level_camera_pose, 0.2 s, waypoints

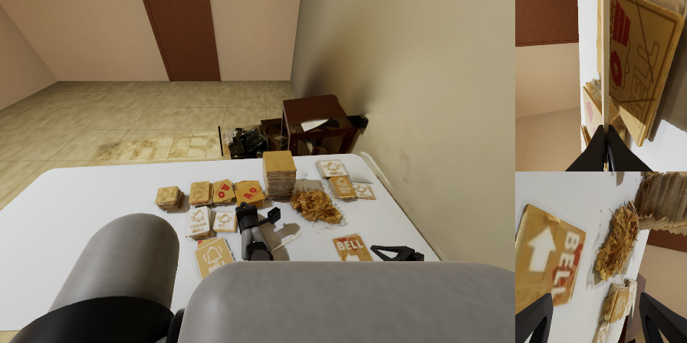R 324 521 173, -53 50 68, -31 -87 39, 59. L -51 562 369, -25 30 92, 8 95 -29, 2. Base. Camera 603, 0 72 69, 100 0 0
R581630293447550568469413539059 L487640342475530592508595471002 B500500500

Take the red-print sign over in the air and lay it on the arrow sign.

R581630293447550568469413539058 L487640342476530592508595471000
